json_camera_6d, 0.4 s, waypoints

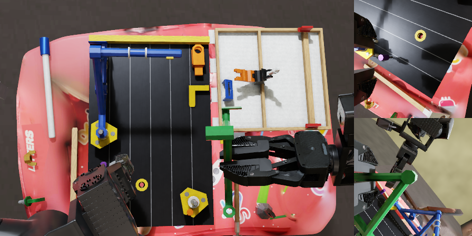R 87 73 656, -99 3 13, 7 -70 71, 14. L -141 100 730, -22 -10 97, -88 45 -15, 33. Camera 858, 8 -14 -99
{"right": {"position": [0.087, 0.073, 0.656], "rotation": [-0.113, -0.716, -0.689, 0.072, -0.697, 0.713], "gripper": 0.014}, "left": {"position": [-0.141, 0.100, 0.730], "rotation": [0.423, 0.887, 0.184, -0.880, 0.451, -0.150], "gripper": 0.033}}

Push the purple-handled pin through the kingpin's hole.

{"right": {"position": [0.059, 0.068, 0.664], "rotation": [-0.016, -0.721, -0.693, -0.005, -0.693, 0.721], "gripper": 0.000}, "left": {"position": [-0.141, 0.099, 0.729], "rotation": [0.423, 0.887, 0.186, -0.880, 0.451, -0.148], "gripper": 0.034}}
